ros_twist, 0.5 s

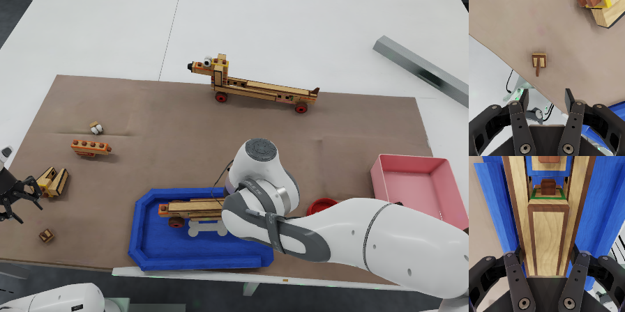R 328 21 102, -3 19 -98, -100 -9 1, 64. L 263 597 130, -28 -24 -93, 77 -63 -8, 55. Camera 0 -1 975, 51 1 -86, 6 -100 2

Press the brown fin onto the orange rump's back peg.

right_twist: {linear: {x: 0.000, y: 0.000, z: 0.001}, angular: {x: 0.00, y: 0.00, z: 0.00}}
right_gripper: {position: 0.025}
left_twist: {linear: {x: -0.012, y: 0.012, z: -0.050}, angular: {x: 0.02, y: -0.11, z: -0.08}}
left_gripper: {position: 0.056}
